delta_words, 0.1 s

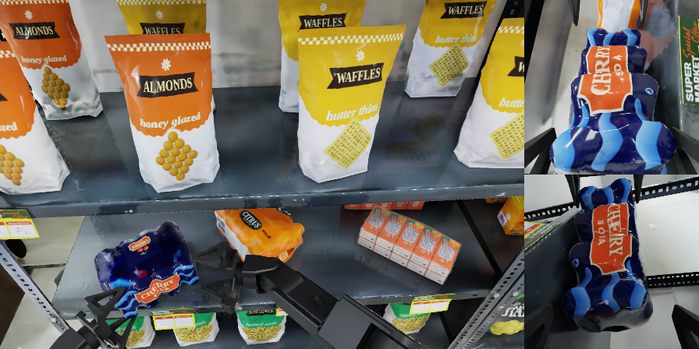R -161 790 507, -99 11 11, -9 -98 18, 99. L -328 801 435, 57 4 82, 8 99 -11, 93. Camera 869, -1 68 73, 100 2 0

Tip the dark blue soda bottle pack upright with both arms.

R left 15 up 8 away 4 tipaway 1 close 1 L left 13 up 15 away 3 tipnear 3 close 33
